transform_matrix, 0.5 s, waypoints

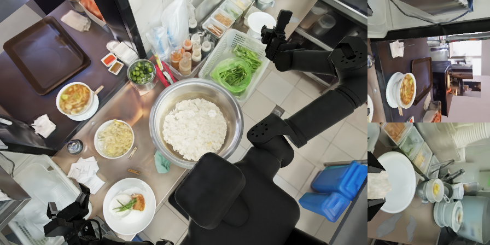R 275 -795 253, 43 -77 -47, -87 -49 0, 33. L 465 338 308, 94 -24 -24, -26 -97 -3, 107. Camera 163 8 1059, 16 -19 -97, -77 -63 0
right matrix: 0.236 -0.869 0.434 0.275 -0.411 -0.494 -0.766 -0.795 0.880 0.002 -0.474 0.253; gripper: 0.033
left matrix: 0.224 -0.257 0.940 0.465 -0.092 -0.966 -0.242 0.338 0.970 -0.032 -0.240 0.308; gripper: 0.107

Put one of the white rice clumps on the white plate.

right matrix: 0.164 -0.869 0.467 0.338 -0.294 -0.495 -0.818 -0.855 0.942 -0.003 -0.336 0.211; gripper: 0.030
